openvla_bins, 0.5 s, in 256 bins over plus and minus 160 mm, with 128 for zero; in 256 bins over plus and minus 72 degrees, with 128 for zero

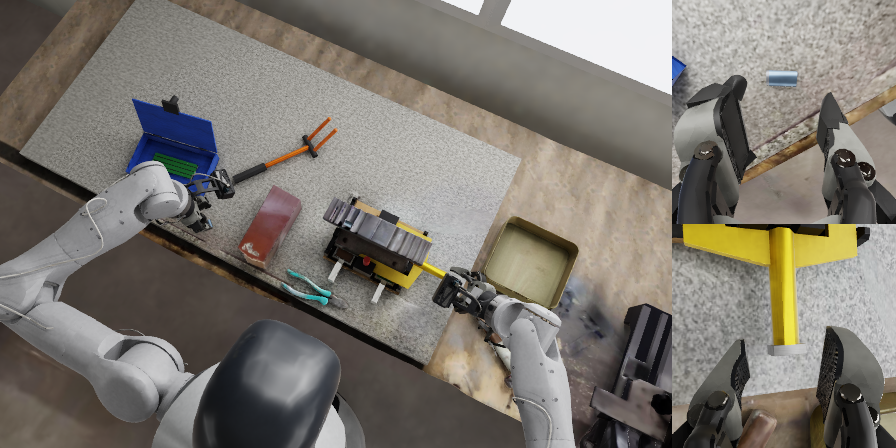R 269 133 1206, -48 -33 82, 47 -88 -8, 45. L -327 -12 1273, 16 23 96, 45 85 -27, 41. Camera 1262, 0 -29 -96

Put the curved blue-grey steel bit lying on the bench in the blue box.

119 118 128 132 126 123 96 128 128 128 128 128 128 84
